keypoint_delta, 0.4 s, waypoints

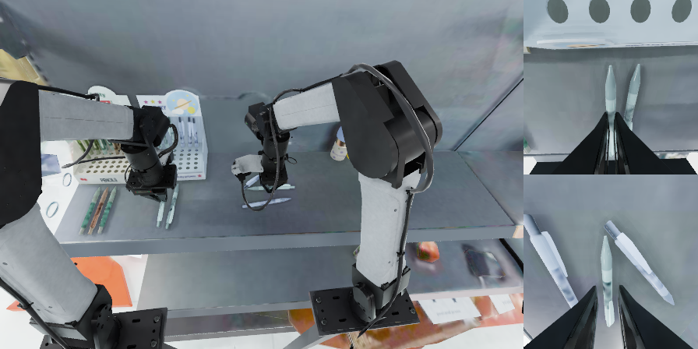R 50 555 416, -2 100 0, -10 0 99, 27. L -228 539 357, 0 100 2, 100 0 9, 9. Camera 565, 4 77 63, 100 -5 0

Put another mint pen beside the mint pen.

R500502500500501496499501505 L500510503491499491509499494
